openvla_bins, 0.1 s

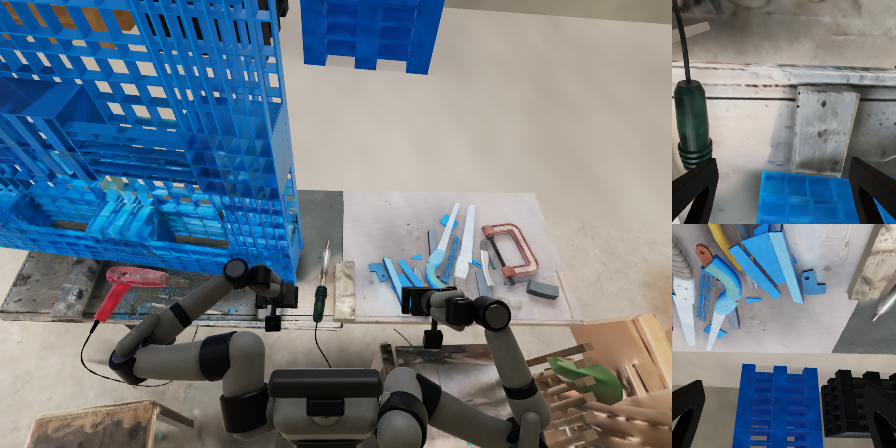R 227 189 986, -2 3 100, -100 -1 -2, 89. L -171 245 1145, -1 55 84, -100 0 -1, 74. Camera 1250, 1 -57 -82

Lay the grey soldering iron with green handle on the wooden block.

128 128 128 128 128 128 252 132 125 130 131 129 129 210
